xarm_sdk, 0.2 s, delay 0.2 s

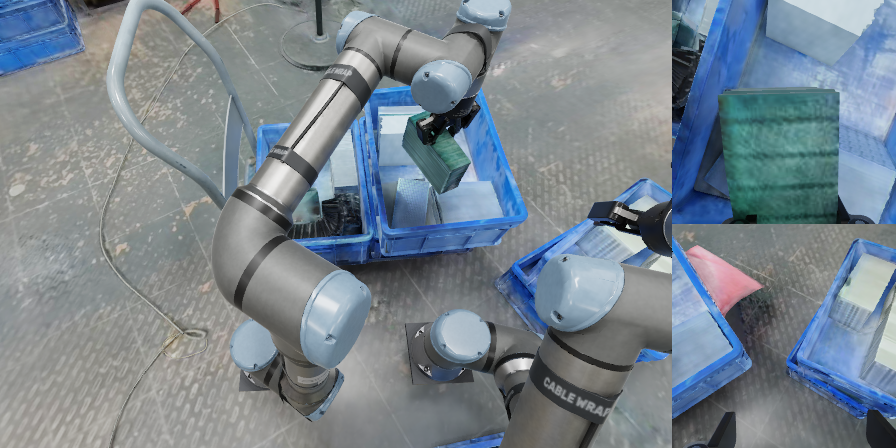R 93 -431 728, 43 -25 -87, -51 -86 0, 88. L 382 -199 625, 5 -2 -100, 38 -93 4, 47. Camera -168 46 1261, 48 -1 -88, -4 -100 -1
right.set_servo_cartesian([93.3, -431.2, 727.6, -179.9, -29.8, -30.6])
right.set_gripper_position(850)
left.set_servo_cartesian([382.3, -199.3, 624.7, 177.7, -1.9, 22.1])
left.set_gripper_position(457)

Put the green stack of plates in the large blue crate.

right.set_servo_cartesian([93.2, -431.3, 727.4, -179.9, -29.8, -30.6])
left.set_servo_cartesian([354.6, -324.4, 576.9, 177.9, -2.9, 3.0])
left.set_gripper_position(72)
